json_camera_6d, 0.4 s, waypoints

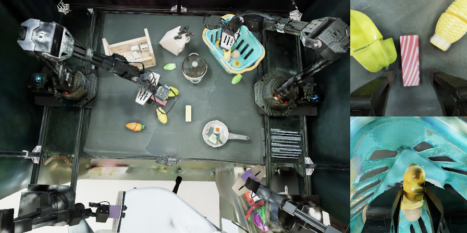R 222 -341 1025, -21 13 97, 35 -92 20, 21. L -94 -88 1019, 29 34 89, -48 86 -18, 46. Camera 994, 1 -20 -98
{"right": {"position": [0.222, -0.341, 1.025], "rotation": [-0.913, -0.382, -0.143, 0.353, -0.915, 0.196], "gripper": 0.021}, "left": {"position": [-0.094, -0.088, 1.019], "rotation": [0.831, 0.373, -0.413, -0.475, 0.862, -0.178], "gripper": 0.046}}

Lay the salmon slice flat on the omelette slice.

{"right": {"position": [0.222, -0.340, 1.032], "rotation": [-0.912, -0.383, -0.144, 0.354, -0.915, 0.195], "gripper": 0.012}, "left": {"position": [-0.094, -0.088, 1.019], "rotation": [0.831, 0.373, -0.413, -0.475, 0.862, -0.178], "gripper": 0.043}}
